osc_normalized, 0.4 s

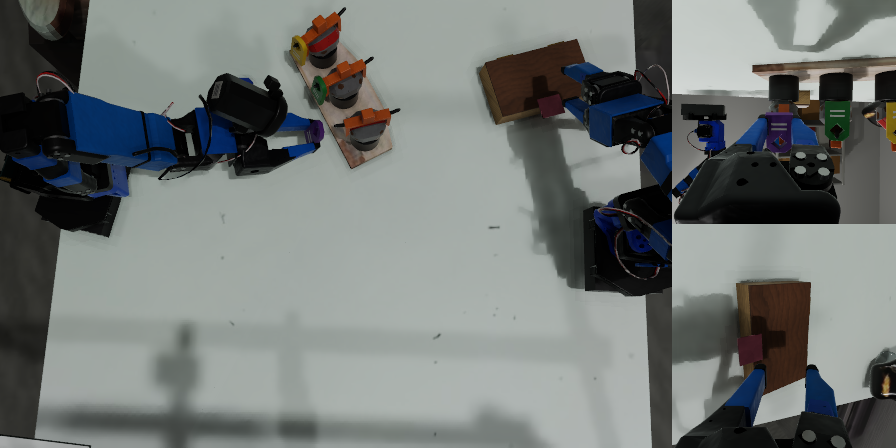R 174 -246 100, 53 22 -82, 76 31 57, 32. L 92 64 71, 29 -85 -43, 95 32 -2, 22. Camera -118 1 722, 16 2 -99, 12 -99 0

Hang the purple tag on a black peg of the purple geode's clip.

[0.000, 0.000, 0.000, 0.000, 0.000, 0.000, 0.42, 0.026, -0.048, -0.024, -0.010, -0.005, 0.008, 1.00]
